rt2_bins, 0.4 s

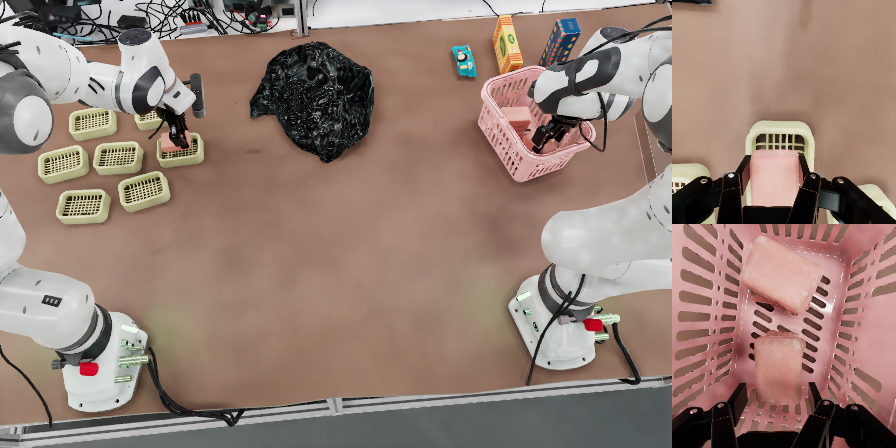R 401 -607 101, -1 2 -100, 44 -90 -2, 68. L 546 363 60, -1 1 -100, -100 -8 0, 53. Camera -288 -18 1116, 45 -2 -90, -8 -100 -2

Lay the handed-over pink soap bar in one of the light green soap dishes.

0 128 128 120 128 128 128 65 128 128 123 128 128 128 218
